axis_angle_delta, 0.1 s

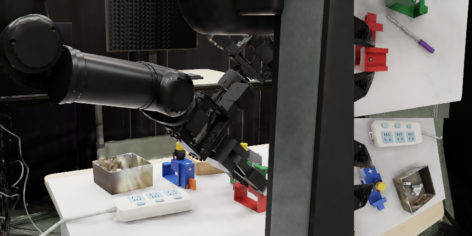R 329 -70 145, 18 63 -76, 97 -25 2, 25. L 143 -120 49, 10 -71 -69, -99 -14 0, 38. Camera -599 405 400, 89 -40 -21, -41 -91 0

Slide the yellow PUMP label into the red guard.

right position: -1.5 -5.1 -0.4; rotation: -0.94 0.20 0.29 3.7; gripper: 2.5
left position: 0.0 0.0 0.0; gripper: 0.0
